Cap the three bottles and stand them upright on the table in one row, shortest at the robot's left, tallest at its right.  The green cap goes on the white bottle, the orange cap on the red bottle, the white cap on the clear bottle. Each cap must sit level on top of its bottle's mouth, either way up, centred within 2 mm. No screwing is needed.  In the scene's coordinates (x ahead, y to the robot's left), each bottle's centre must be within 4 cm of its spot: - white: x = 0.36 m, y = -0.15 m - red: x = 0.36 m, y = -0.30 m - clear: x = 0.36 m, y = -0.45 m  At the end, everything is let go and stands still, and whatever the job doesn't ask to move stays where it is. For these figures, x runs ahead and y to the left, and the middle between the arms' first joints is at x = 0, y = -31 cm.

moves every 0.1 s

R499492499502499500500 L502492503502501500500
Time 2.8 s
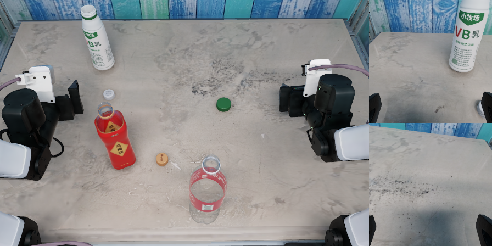C557 R576649379506539592599488498091 L423643375493524597600500508091

R497484497504498501500 L504484507504501500500
R488480487502493501500 L515478511503504499500
R479478476499488501500 L524471516501507499500
R472480469496485501500 L535466521499511499500
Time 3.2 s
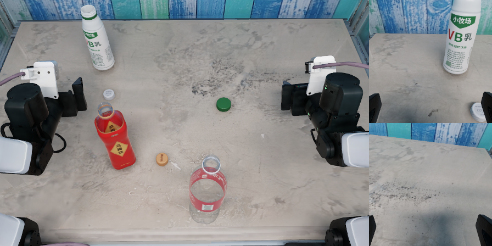C557 R575643377503536593599489501091 L426642377495525597600500505091

R468486467493483500500 L538468521495513499500
R467489470492482499500 L540480520490514500469
R469490472491482499500 L542490519485515501469
R469490470491482499500 L544497517483516502484
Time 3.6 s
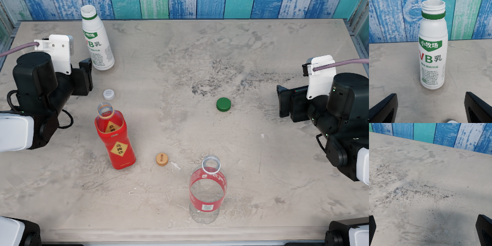C557 R566635367487538591598490518091 L438632386508530595600499492060

R467485468492482499500 L544502516482516503500
R466480466493481498500 L545507513481516504500
R468479464493481498500 L546507510481516505500
R471481463492482498500 L547503507483515505500
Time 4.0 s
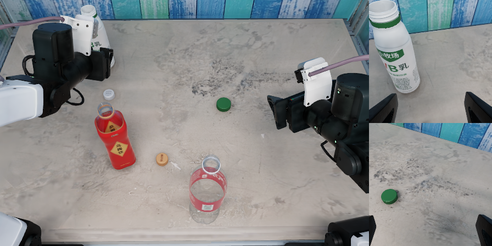C557 R557629358473543586593490534091 L451631392520544587598499478060

R472483460491482498500 L547500506485515505500
R474483458491482498500 L548502503486514505500
R475482457492482498500 L548504500486514505500
R478481456493483497500 L548507497487513505500
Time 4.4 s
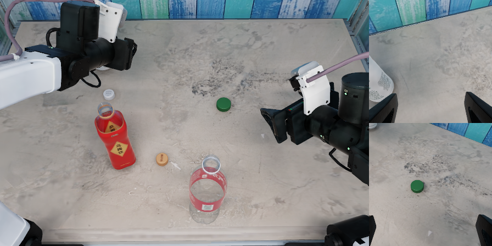C557 R550623346460549578586492550091 L466630395529555578594500466060

R478481455493483497500 L548507495488513505500
R480481454493483497500 L547509493489512505500
R482481454493483497500 L547510492490511504500
R483482453494483497500 L546511491492510504500
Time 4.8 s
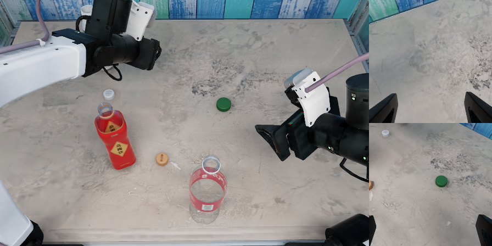C557 R545618336450553569578492562091 L479631394534563570590500456060

R483482453494482497500 L545512490493510504500
R483482452494482497500 L543513490493509503500
R483483454494482496500 L543512491494508503500
R484486457494484496500 L542512490495508503500
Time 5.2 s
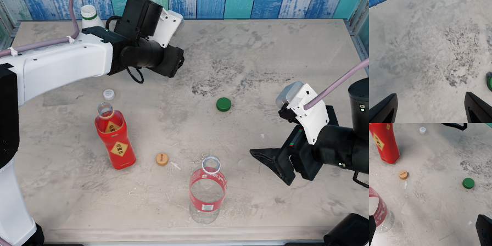C557 R536612320437557552560494580091 L494637391539569561584500446060

R487488463494487496500 L543513489496508502500
R490491471494491496500 L542514488496507502500
R490493476494493496500 L541515489497507502500
R490494479495495496500 L541516490497506502500
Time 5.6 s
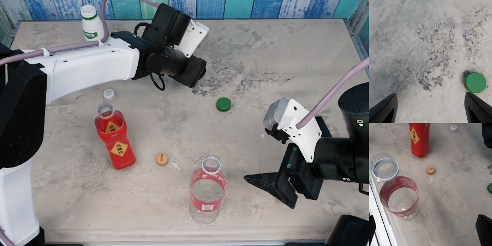C557 R531610309431562537545496589091 L508642387543572555578500438060

R490493480496495497500 L540517490497506502500
R490494485497497497500 L539519491497506502500
R489495490497498498500 L538520491497505502500
R493495496 L525514494498503501500
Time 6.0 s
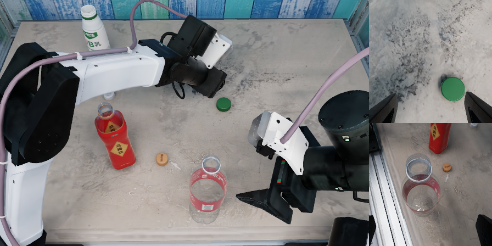C557 R526611303431567529537498593091 L520648384546574549573500432060

R494495498498501499500 L520516494498502501500
R495492498 L516517495498502501500
R494491496500500501500 L517520496498502502500
R496491498 L515515498
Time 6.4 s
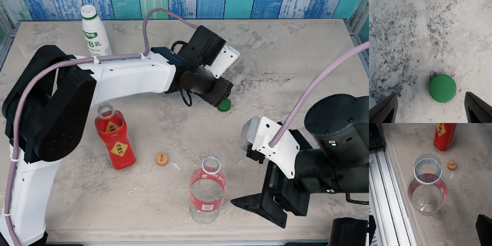C557 R524612301432569526535499594091 L523655381545577545571500429060

R497490500 L514511499
R498490501 L512507501500501499500
R497489501500502502500 L511507502
R497489501 L512508502500501499500
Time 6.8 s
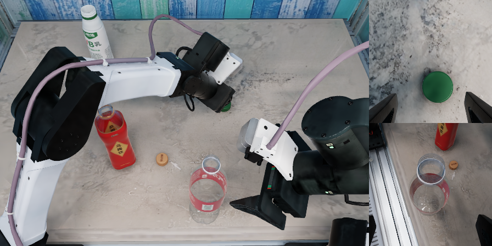C557 R524612301433569526535500594091 L524659380544579543570500429060

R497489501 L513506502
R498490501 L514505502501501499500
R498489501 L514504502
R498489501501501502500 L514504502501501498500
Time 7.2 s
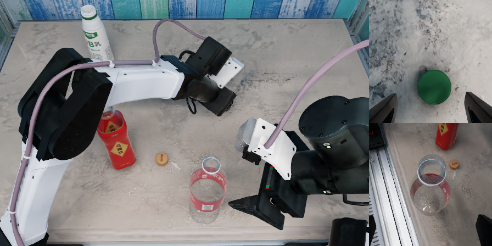C557 R524612301433570525535500594091 L525662379544580542570500428060

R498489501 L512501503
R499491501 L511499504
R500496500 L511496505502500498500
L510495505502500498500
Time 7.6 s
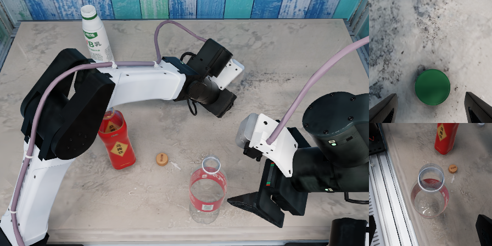C557 R523610301432568526536500593091 L526663379543580542569500428060

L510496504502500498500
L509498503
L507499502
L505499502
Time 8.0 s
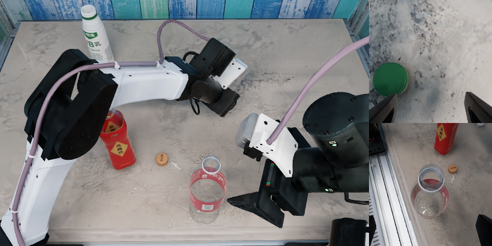C557 R523609301432568527536500593091 L528663379544579542569500427060

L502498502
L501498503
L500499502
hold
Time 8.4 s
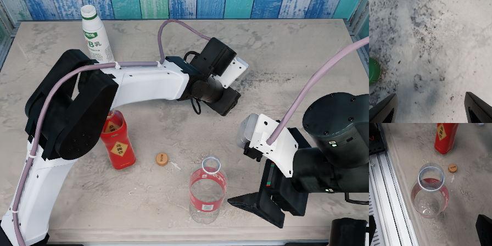C557 R523610301432568527536500593091 L528662380545578543569500428060

hold
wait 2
R493509504501500504500 L498497508501499498500
R486519508503500508500 L497494516502498497500
R480528511504500512500 L494491527504496496500
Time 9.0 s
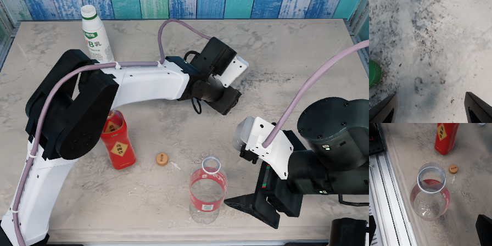C557 R522612301431568527536500593091 L529662381545578544569500428060

R476531513505499514500 L492488535505495495500
R472522515507499518500 L485487542505493494500
R469516514508498520500 L482487542505493495500
R475506510507498517500 L486491529503495496500
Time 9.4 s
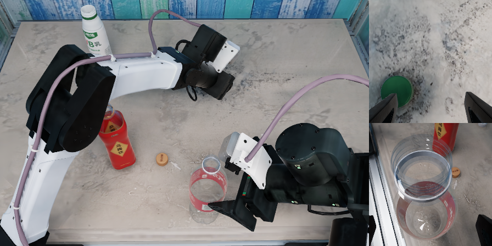C557 R516626305427561530538501593091 L525658393546573551575500434060

R478501508507498516500 L488498523502496497500
R481497507507498515500 L489504519502497498500
R484503506506498513500 L488507520501497498500
R488503504505498510500 L489509516501497499500
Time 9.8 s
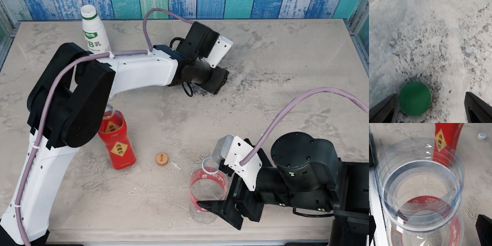C557 R512628307421552532538500593091 L522660398544572553577500436060

R490500503504498508500 L490508513
R492499503503498507500 L494506509
R493501502503498505500 L496507506
R495505501502498504500 L494510505500499500500
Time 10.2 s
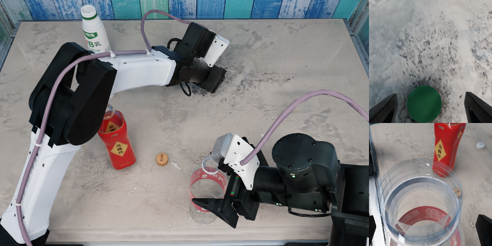C557 R510627307418547533538500593091 L521662400544571555578500437060

R496505501502498504500 L493513504
R496507501502498503500 L491515503
R497507500502498503500 L491513503
R497506500502498502500 L491511502
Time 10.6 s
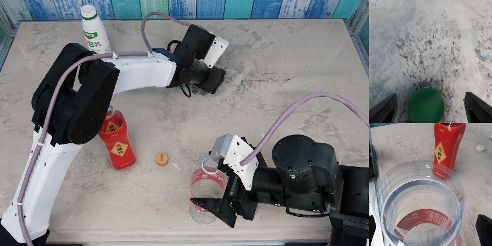C557 R510627308417546533538500593091 L521663401545570556578500438060

R498506500 L491510501
R498505500 L492510500
R499506500 L491511499
R499506500 L491511499
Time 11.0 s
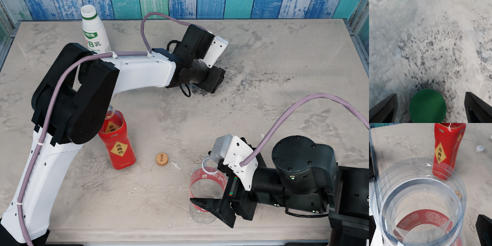C557 R509628308417545533537500593091 L520664401544570556578500438060

R499505500 L492511499
L495507499
L499503498
L501500498
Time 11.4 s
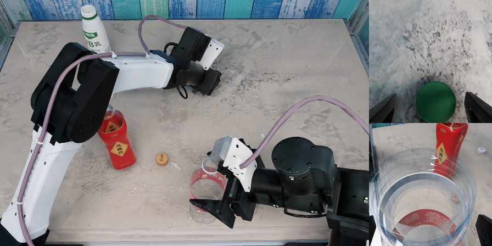C557 R509628308416544533536499593091 L518666401543571555579500439060

L501499499
L502498499
L502498499
L502498499
L501498500
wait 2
L501498499
L501498500
R500501500499500500463
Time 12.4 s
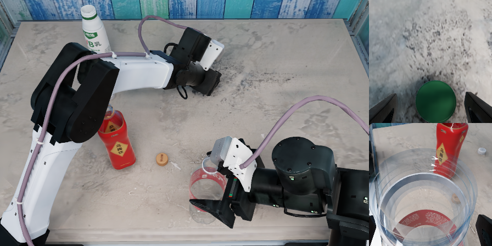C557 R509628308416543533536499593082 L518666401543571555579500439060

R500501500499500500463
R500501499499500500480
R500501499499500500490
R500501499500500500490
R500501499500500500490
R500494499 L502502500
R500488499 L503505499
R501484500 L503507500
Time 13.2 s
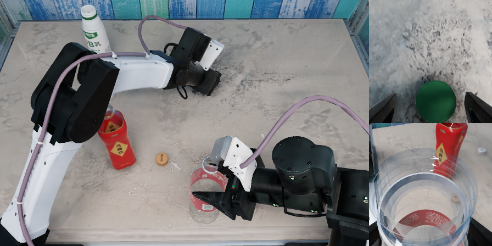C557 R509628308416544533536500593064 L518666401543571555579500439060

R501480500 L503509500
R500478501 L503511500
R499476501 L502512499
R499476501 L502512499
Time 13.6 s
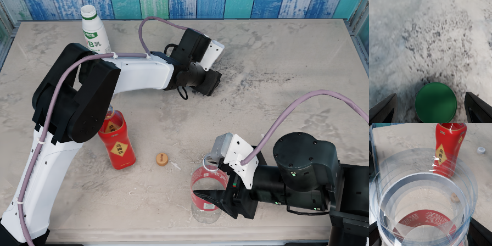C557 R509626308417545532536500593064 L518667402543571556579500439060

R499476500 L502512499
R499477500 L502512499
R499480501 L502512499
R499482501 L501511498
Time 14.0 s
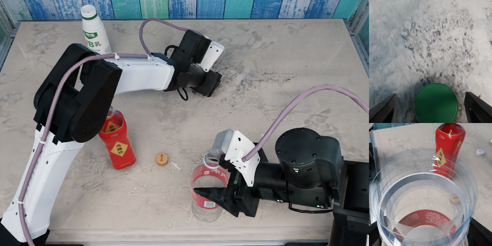C557 R510623308417545532536500593064 L518668402543571556579500439060

R499484501 L501509499
R499484501 L501507499
R498483501 L501508498
R498483501 L501507498
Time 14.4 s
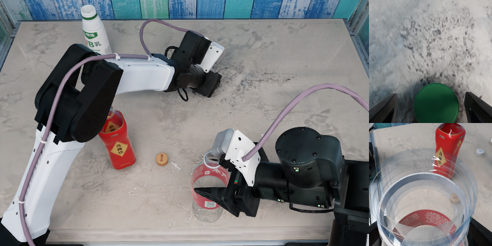C557 R510623308417546532536500593064 L518669402543571556579500439060

R498485501 L501506498
R499493500 L501503498
L501502498
hold
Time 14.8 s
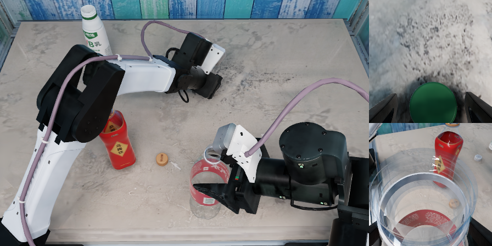C557 R509620308416543533536500593064 L519670402543571555579500438060

hold
hold
hold
hold
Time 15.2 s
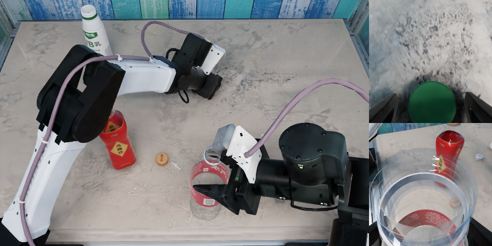C557 R509620307416544532536500593064 L519670401543571555579500438060

hold
hold
L499500500499500500468
L500500500499500500468
L500500500499500500483
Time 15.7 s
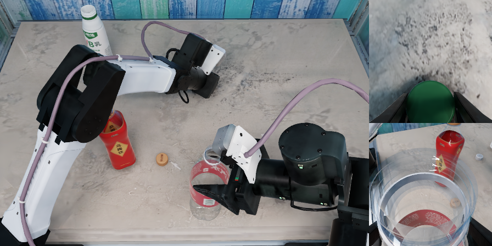C557 R509620307416544532536500593064 L519670401544571555579500438039

L499500501499499500489
L499500501499500500489
L499500501499500500489
L501491502501500499490
L502482505502499498490
L504468507504499497490
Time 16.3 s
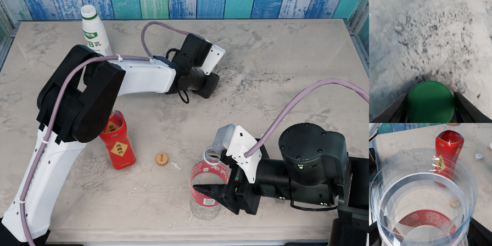C557 R509620308416544532536500593064 L519670401543571555579499439039

L506454510506500495490
L507441511508500494490
L507430510509500493490
L500422507509499493490
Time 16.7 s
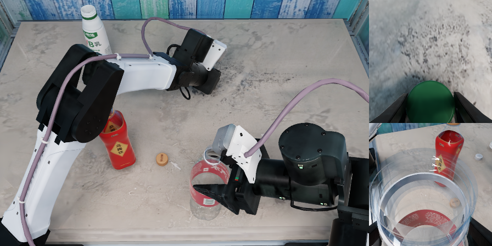C557 R509620308416544532536500593064 L520666402544570556579499439039

L499427506508499494490
L495424505508499494490
L483435502505497496490
L470445499502495498490
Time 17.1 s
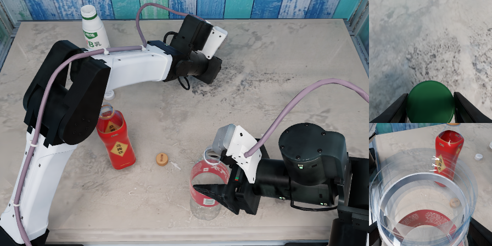C557 R509620308416544532536500593064 L520654403546567559579499439039

L460447501502493499490
L453452502501492499490
L451456503501491500490
L451460502501491500490
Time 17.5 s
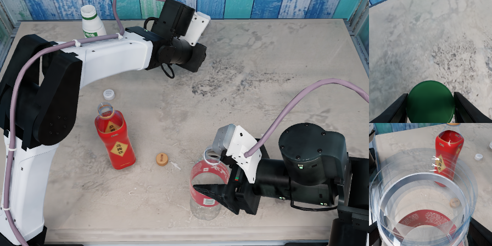C557 R509620308416544532536500593064 L508646404542567561583499445039

L452460501501491500490
L451460501502491500490
L451458501502491500490
L451457500502490500490
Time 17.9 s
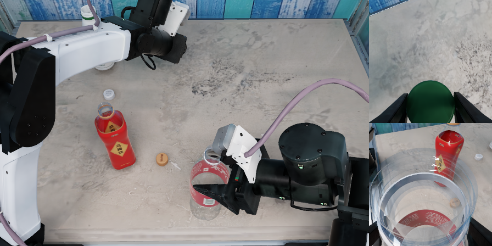C557 R509620308416544532536500593064 L496641405537568563587499451039

L453456499503491499490
L454456498503491499490
L458453499504492499490
L461449501505492499490
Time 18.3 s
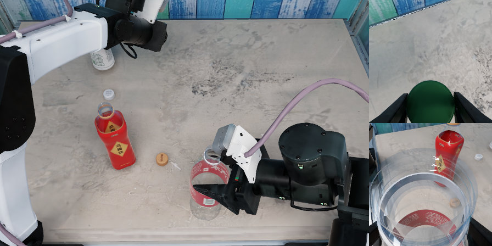C557 R509620308416544532536500593064 L483632407531568567591499460039

L462448500505492499490
L461444501506492498490
L458441501506492498490
L455439500507491498490
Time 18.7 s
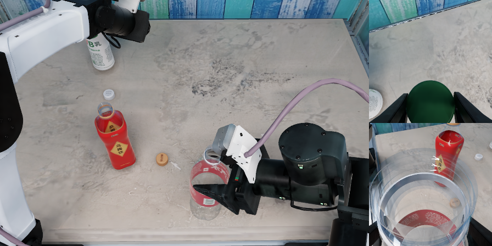C557 R509620308416544532536500593064 L473627408526568568594499466039

L455440498506491499490
L456443496506492499490
L456445496505492499490
L456447494505492499490
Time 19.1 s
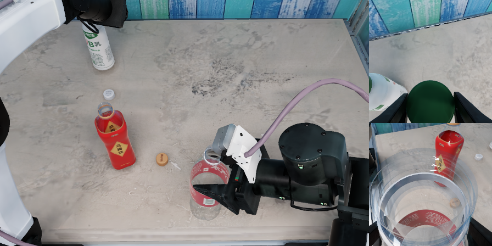C557 R509620308416544532536500593064 L459618410519567572597499476039

L456448495505492500490
L456450496505493500490
L469456494505495500490
L477473495502497501490
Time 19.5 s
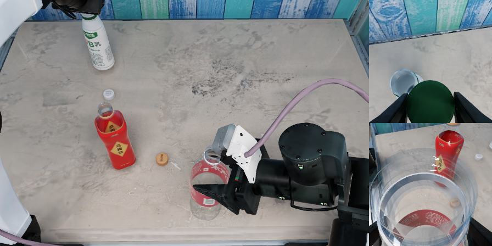C557 R509620308416544532536500593064 L447611412512567573599499484039

L484488496500499501490
L485494498499499501490
L489493499
L489496501499499501490
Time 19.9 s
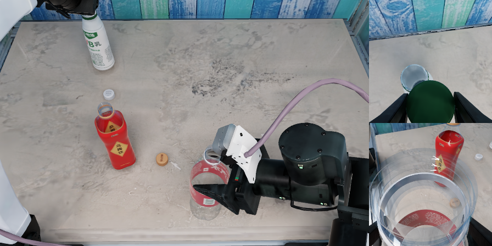C557 R509620308416544532536500593064 L444612411511569572599499487039

L491499503
L491501504499500501490
L491501503499500501490
L491499503
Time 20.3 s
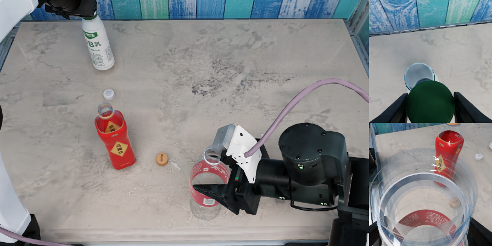C557 R509620308416544533536500593064 L442616413509571570599499488039

L492497502500500501490
L493496503
L493497503500501501490
L494495502
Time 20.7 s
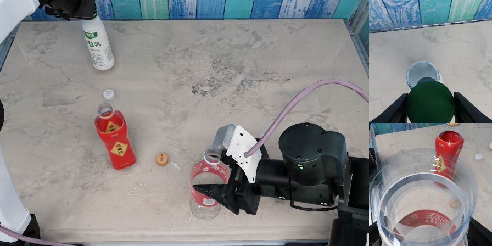C557 R509620308416544533536500593064 L441618413508572569599499489039

L495491501
L496489500
L497488500
L497489500
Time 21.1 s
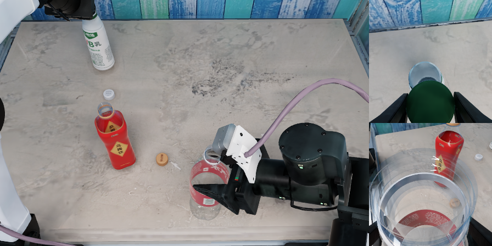C557 R509620308416544533536500593064 L440618414508572569599499489039

L497490500
L497491500
L499495499
L500497498
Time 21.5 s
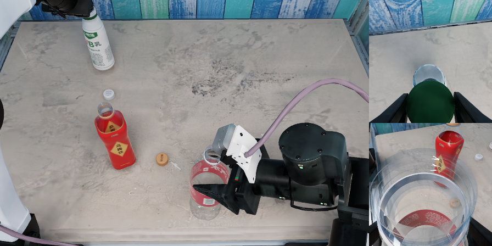C557 R509620308416544533536500593064 L440616414508572569599500488039

L501497499
L501496499
L500496499
L500496500
L500496500
L500496500
L500497499
L500497499
L500497499
L500497499
L500497499
L500498499
L500498500
L500498499
L500498499
L500498500
hold
R500491503500500501490 L500498505
R500482505501501503490 L500497510
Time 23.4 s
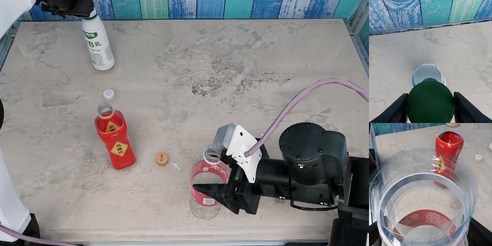C557 R509619308416543533536500593064 L440616414509572569599500488039

R504479517501505503490 L500497515
R511483528501509502490 L500503518
R516492538500513499490 L499519516496499501490
R517498538499513498490 L499533513492499501490
